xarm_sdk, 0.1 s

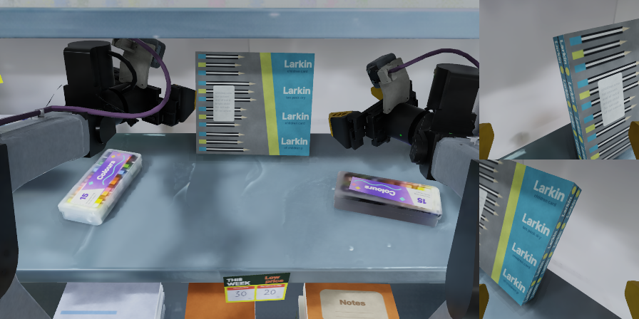R 396 -205 149, 83 53 -15, 55 -81 21, 93. L 433 130 162, 87 -46 -20, -47 -88 -2, 93. Camera -253 -3 510, 80 0 -60, 0 -100 0
right.set_servo_cartesian([395.8, -205.3, 149.1, 125.8, -75.0, 87.5])
right.set_gripper_position(850)
left.set_servo_cartesian([433.4, 130.0, 161.5, -173.1, -78.7, -34.9])
left.set_gripper_position(850)

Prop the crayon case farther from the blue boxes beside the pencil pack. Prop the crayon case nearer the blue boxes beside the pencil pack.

right.set_servo_cartesian([367.7, -235.2, 112.1, 152.7, -57.8, 65.0])
left.set_servo_cartesian([404.1, 179.8, 112.0, -181.9, -59.3, -20.2])
left.set_gripper_position(847)
